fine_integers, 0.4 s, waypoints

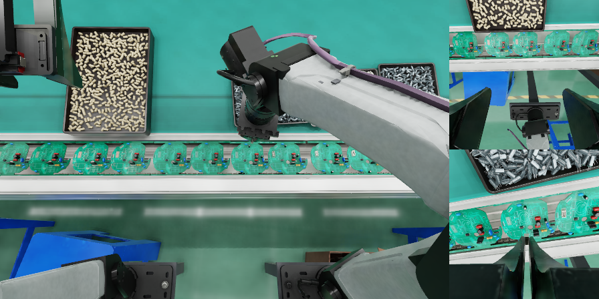R 301 -60 81, 33 -5 -94, -17 -99 -1, 5. L 272 250 308, 46 -2 -89, -1 -100 1, 87. Camera 55 6 558, 41 0 -91, 0 -100 0
30109,-6024,8097,30636,-2595,5267,457,27152,25032,30751,30391,-167,7401,8700

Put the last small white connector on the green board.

29371,-3002,6282,31390,-1,5849,198,27144,25032,30760,30389,-171,7405,8700
